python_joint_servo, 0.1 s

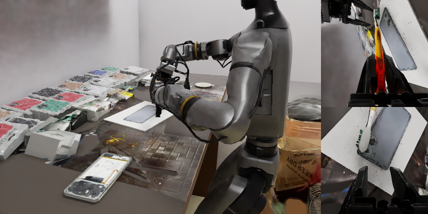R joints -63 -41 51 44 9 -29 71, 342 -80 43, 5 57 -82, 85 41 34, 34. L joints -5 55 -17 -28 48 -17 -22, 275 62 79, 64 -69 -34, -12 34 -93, 12. Camera -87 790 339, 41 -85 -33, -90 -43 1
right.servo_j([-1.098, -0.709, 0.893, 0.772, 0.149, -0.509, 1.236])
right.gripper.move(0.034)
left.servo_j([-0.085, 0.951, -0.297, -0.488, 0.844, -0.303, -0.383])
left.gripper.move(0.012)

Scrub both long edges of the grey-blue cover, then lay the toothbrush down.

right.servo_j([-1.094, -0.704, 0.898, 0.755, 0.143, -0.492, 1.225])
right.gripper.move(0.000)
left.servo_j([-0.085, 0.951, -0.298, -0.487, 0.846, -0.303, -0.382])
left.gripper.move(0.000)
